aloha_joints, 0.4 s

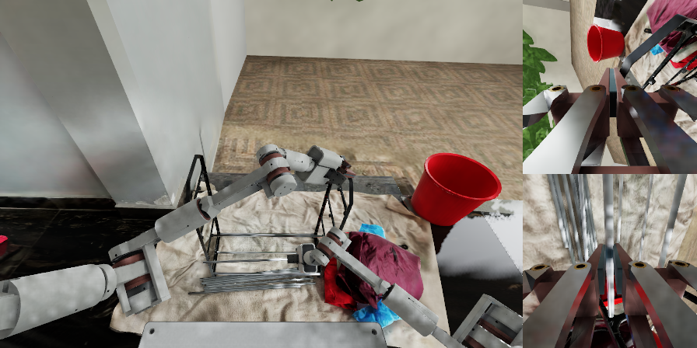R joints 126 -79 -142 -78 17 75 -45, 541 -132 174, 43 4 -90, 90 4 43, 8. L joints -125 -107 153 -87 -15 60 77, 604 -242 560, 39 -73 -55, -26 49 -83, 0. Torso joints 106. Base. Camera 113 1 1051, 71 0 -71, 0 -100 0
[-2.185, -1.876, 2.678, -1.511, -0.255, 1.050, 1.346, 0.00, 2.191, -1.380, -2.480, -1.362, 0.292, 1.304, -0.781, 0.10, 0.106, 0.000, 0.000, 0.000]

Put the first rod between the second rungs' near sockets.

[-2.198, -1.883, 2.680, -1.496, -0.267, 1.075, 1.347, 0.00, 2.184, -1.372, -2.480, -1.368, 0.292, 1.300, -0.781, 0.00, 0.106, 0.000, 0.000, -0.001]
